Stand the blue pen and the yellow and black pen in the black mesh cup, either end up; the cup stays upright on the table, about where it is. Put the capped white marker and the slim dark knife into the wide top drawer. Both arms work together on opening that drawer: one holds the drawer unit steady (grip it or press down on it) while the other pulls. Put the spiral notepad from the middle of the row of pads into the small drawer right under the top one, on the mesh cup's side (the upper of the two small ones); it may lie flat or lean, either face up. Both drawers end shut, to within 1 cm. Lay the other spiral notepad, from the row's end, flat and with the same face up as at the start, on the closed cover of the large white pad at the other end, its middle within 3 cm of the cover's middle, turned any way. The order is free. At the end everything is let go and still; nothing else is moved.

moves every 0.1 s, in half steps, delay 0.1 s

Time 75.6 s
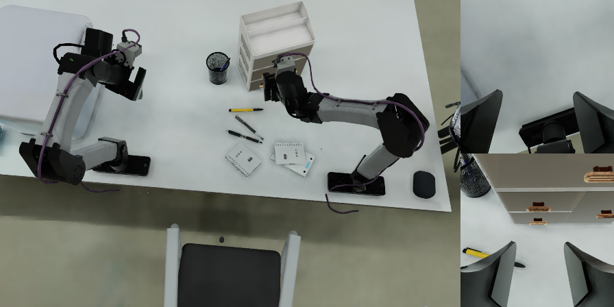C570 R536724407474541587595498530057 L417710386524587543588500452086

L505470493513504493500
L505470493513504493500
L505470493513504493500
L505470493514504495500
L504472496512504495500
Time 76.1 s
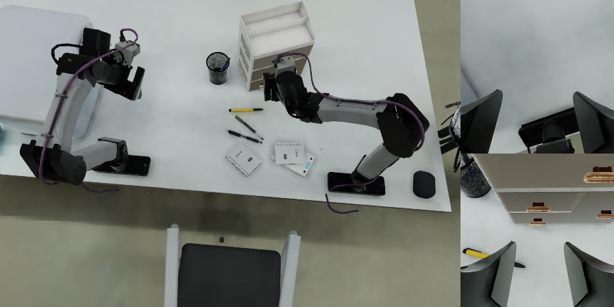C570 R536724407474541587595498530057 L417708385525585545588500452086

L502482498508504497500
L502494500
hold
hold
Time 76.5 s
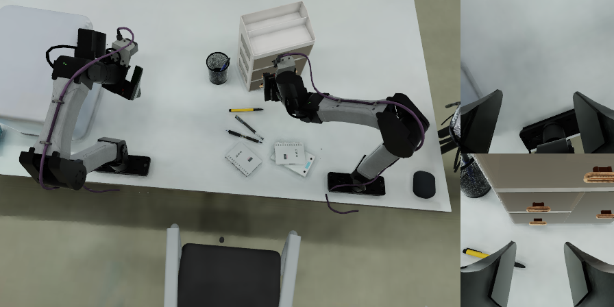C570 R536724407474541587595498530057 L417705385527583548587500450086

hold
R492512521
R486522541498498500500
R481526554
R484520548
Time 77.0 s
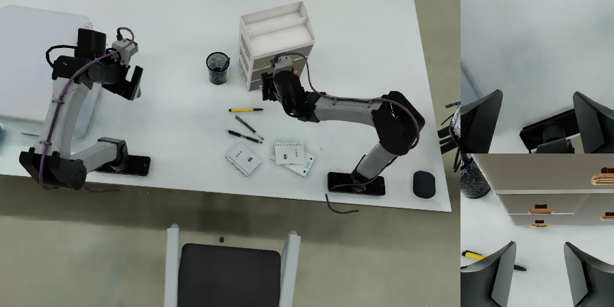C570 R534728410475542587596497529057 L417705385527583548587500450086

R486512541500494504500
R481506536502492504500
R481506532502492502500
R485506530502492502500
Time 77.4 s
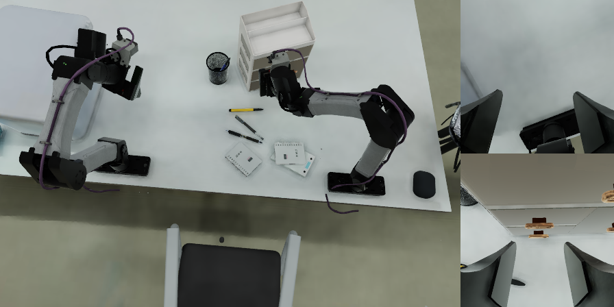C570 R533730415475542587596498529057 L417705385527583548587500450086

R488506525500492502500
R490504523500494502500
R490502523500494502500
R488502521500494500500
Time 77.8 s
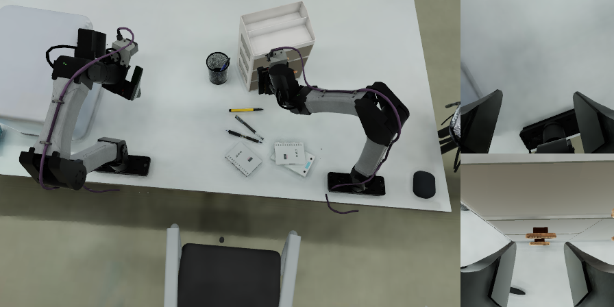C570 R532731418474542587596498529057 L417705385527583548587500450086

R490502521500494500500
R494502519500494500500
R497502512500494500500
R497502510500494500500
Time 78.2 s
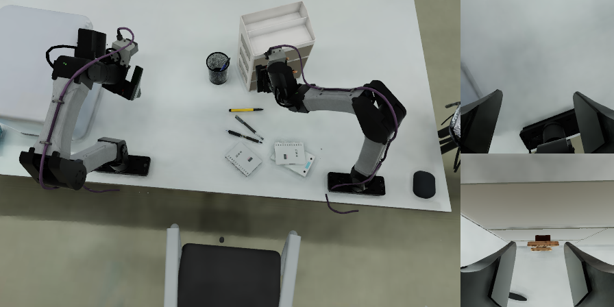C570 R531732420474542587596499529057 L417705385527583548587500450086

R497502508500494500500
R497502508500494500500
R497502508500494500500
R497502506
R496500504
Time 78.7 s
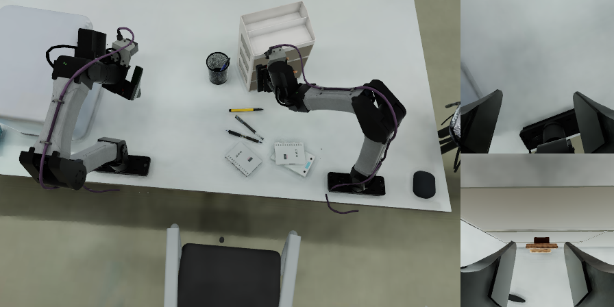C570 R531732421473542587595498531057 L417705385527583548587500450086

R496498502
hold
hold
hold
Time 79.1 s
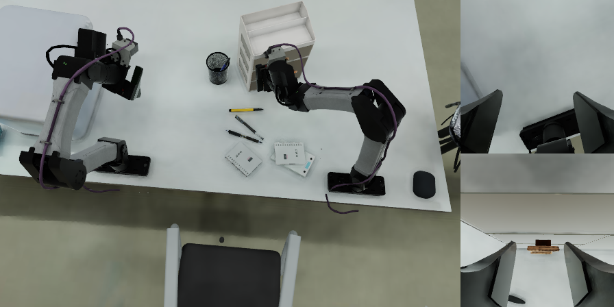C570 R530732421471542586595499532057 L417705385527583548587500450086

hold
R502500500500500500460
R500500500500500500460
R500500500500500500460
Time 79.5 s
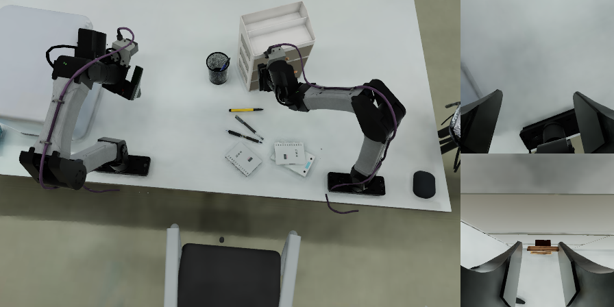C570 R531732421472542586595498532035 L417705385527583548587500450086

R498500496500500500466
R498500496500500500465
R498500496500500500465
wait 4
R506498495
R509496491500504502490
R514496479502506502490
R521496464502508502490
R533498439500508502490
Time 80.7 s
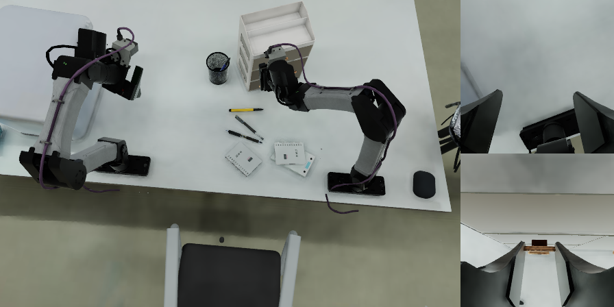C570 R531732421472541587595498532035 L417706385527583548587500450086

R541500416498508500490
R545500403498508500490
R547502399498508498490
R538500412498506498490
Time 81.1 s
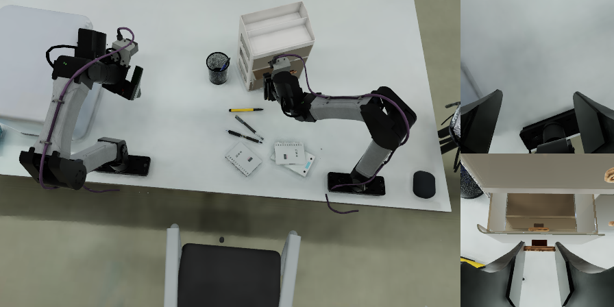C570 R535732408472541587595498532035 L417706385527583548587500450086

R529498423498502500490
R523498446
R518498460
R514498473
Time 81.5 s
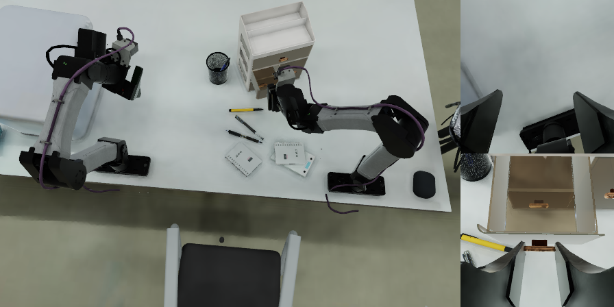C570 R537732400472541587595498531035 L417706385527584548587500450086

R512498479
R512496479
R512498479
R512498479
R510498483
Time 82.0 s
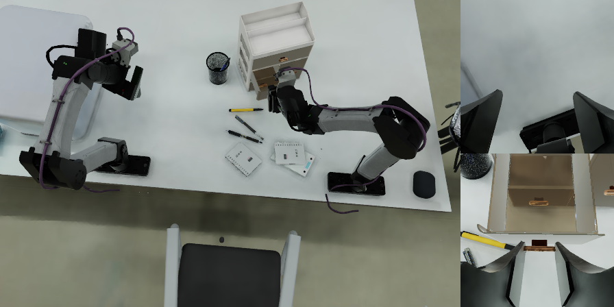C570 R538732399472541587595498531035 L417706385527584548587500450086

R509498491
R506496497
R504496502
R504496504
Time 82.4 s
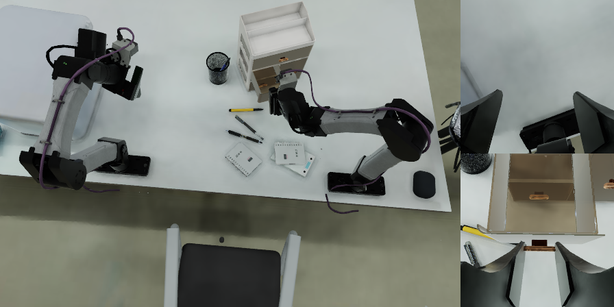C570 R538732397472542586595498531035 L417706385527584548587500450086

R502498504
R502498504
R502498504
R502498504
R502498504
R502498502
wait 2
R502498502502500500540
R502498502502500500540
R500498502502500500540
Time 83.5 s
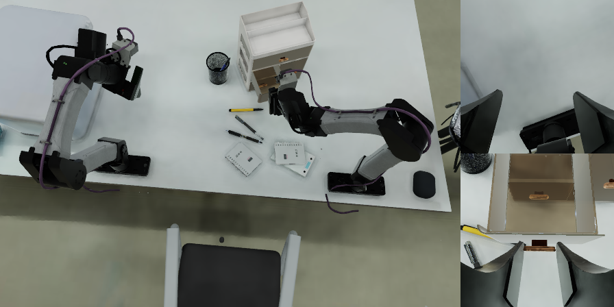C570 R538731397472541587595499531072 L417706385527584548587500450086

R500506500500500498515
R500512500500500496511
R500512502500500496505
R500510502
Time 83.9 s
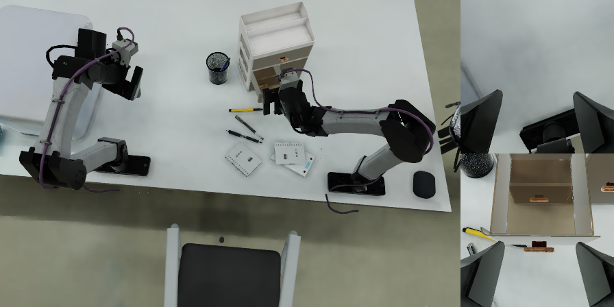C570 R539730397472541587595499531086 L417706385527584548587500450086

R500510502
R500512500
R504512498498500496500
R509510493497500494500
R518506482495504492500
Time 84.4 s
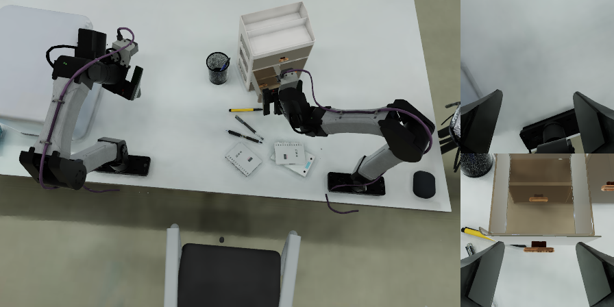C570 R539731397472541587595499531086 L417706385527584548587500450086

R528506473495506490500
R530490455493504493500
R531474439493502495500
R501468422493490507500
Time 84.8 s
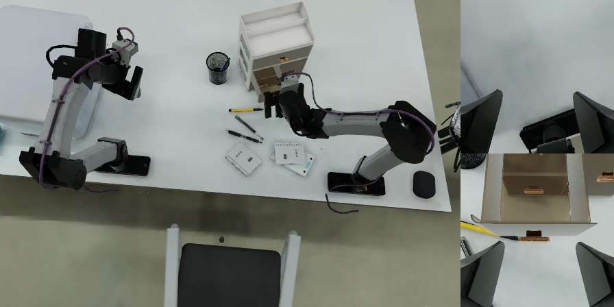C570 R541730393474543587595496530086 L417706385527584548587500450086

R475476406489480513500
R453518384481468512500
R440546369477462508500
R429554356474456506500
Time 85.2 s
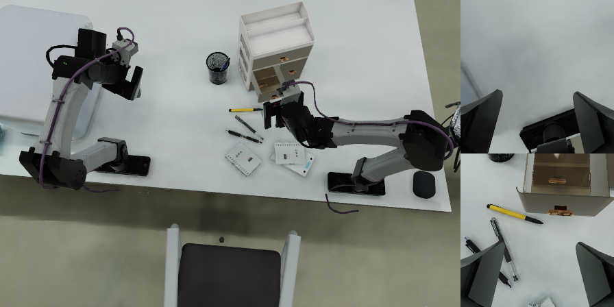C570 R534728378460543581591504542086 L417706385527584548587500450086

R418546353473452509500
R415544355473452509500
R418550355472452507500
R435554381478462506500
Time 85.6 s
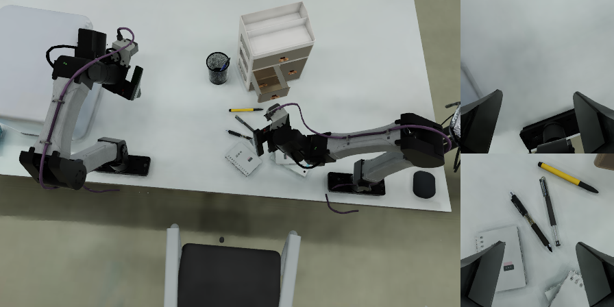C570 R522736355442549565578510562086 L417706385527584548587500450086

R447554406484470503500
R473548444488482501500
R489540465490488497500
R496520478490492501500
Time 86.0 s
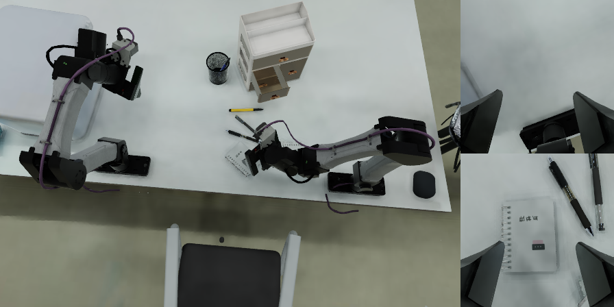C570 R517745346437553557571510569086 L417706385527584548587500450086

R492508481492494503500
R492506483492494503500
R492504483492494503500
R494506482492494501500
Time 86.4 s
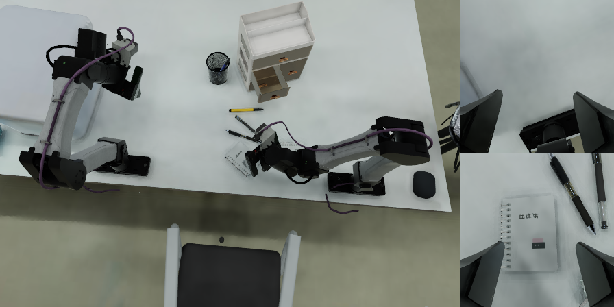C570 R517745346436553556571511570086 L417706385527584548587500450086

R496506482492494501500
R497506484494494501500
R499506488496496498500
R499504494
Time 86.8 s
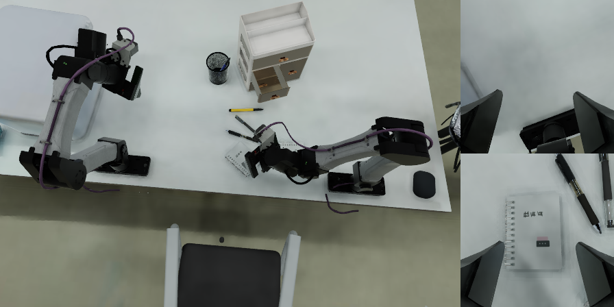C570 R517745344435554554569514571086 L417706385527584548587500450086

hold
hold
hold
hold
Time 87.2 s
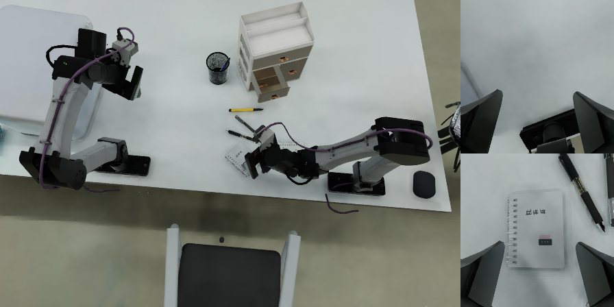C570 R516746343435554553569514571086 L417706385527584548587500450086

R504512496496500502500
R505522489493500507500
R503532490491500507500
R497532490491500509500
R483514488495500512500
R474498484497502512500
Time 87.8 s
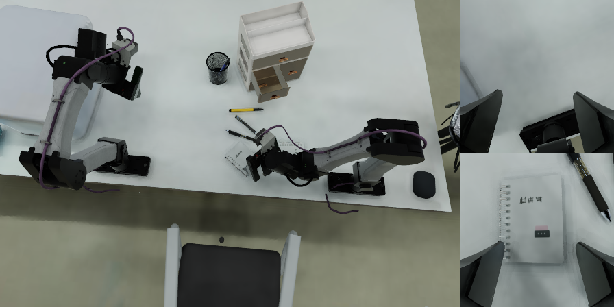C570 R518753342435557550569517570086 L417706385527584548587500450086

R474492484501506510500
R477490492503510508500
R480496500508512501500
R484500503512512495500
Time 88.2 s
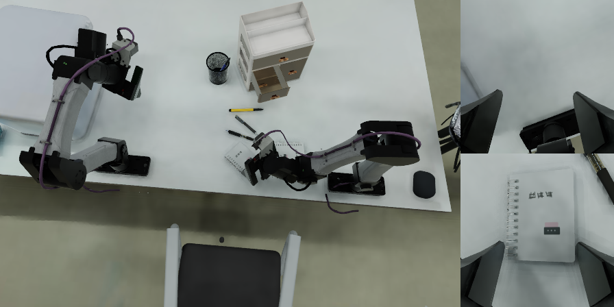C570 R516753339434555551569518570086 L417706385527584548587500450086

R488506505515512489500
R497512506518512482500
R503510508517510484500
R507514507516510480500
